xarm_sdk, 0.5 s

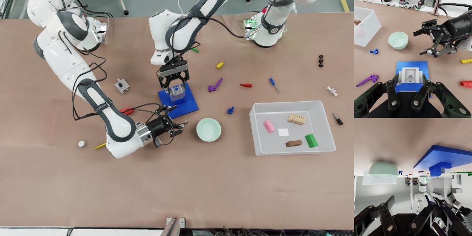R 515 38 124, -54 82 -17, -83 -55 -3, 86. L 391 14 117, 48 18 -86, 35 -94 0, 70. Camera 871 50 1022, -35 -4 -94, 0 100 -4
right.set_servo_cartesian([514.9, 38.4, 123.9, -168.6, 80.1, -45.1])
right.set_gripper_position(850)
left.set_servo_cartesian([390.8, 13.6, 117.1, -180.0, -30.5, 20.5])
left.set_gripper_position(696)

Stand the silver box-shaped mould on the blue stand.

right.set_servo_cartesian([515.1, 38.8, 124.0, -168.4, 80.1, -44.9])
left.set_servo_cartesian([390.9, 13.6, 110.2, -179.9, -30.6, 20.5])
left.set_gripper_position(300)
